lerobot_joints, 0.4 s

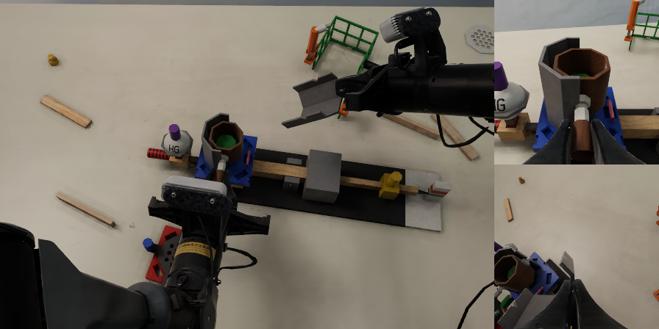R joints 7 87 -53 66 42 -62, 359 -120 212, 47 65 -60, 53 -75 -40, 2. L joints -73 106 -30 -69 -63 17, 270 54 107, 93 -16 -33, -17 -99 0, 15. Camera -4 23 705, 44 -2 -90, -1 -100 1
{"right_j1.pos": 6.9, "right_j2.pos": 87.0, "right_j3.pos": -53.5, "right_j4.pos": 65.7, "right_j5.pos": 42.1, "right_j6.pos": -62.3, "right_grip.pos": 2, "left_j1.pos": -72.6, "left_j2.pos": 106.4, "left_j3.pos": -30.2, "left_j4.pos": -68.7, "left_j5.pos": -62.9, "left_j6.pos": 17.4, "left_grip.pos": 15}

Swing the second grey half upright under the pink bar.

{"right_j1.pos": 18.2, "right_j2.pos": 97.4, "right_j3.pos": -50.6, "right_j4.pos": 83.0, "right_j5.pos": 39.3, "right_j6.pos": -79.2, "right_grip.pos": 0, "left_j1.pos": -72.6, "left_j2.pos": 106.4, "left_j3.pos": -30.2, "left_j4.pos": -68.7, "left_j5.pos": -62.9, "left_j6.pos": 17.4, "left_grip.pos": 0}
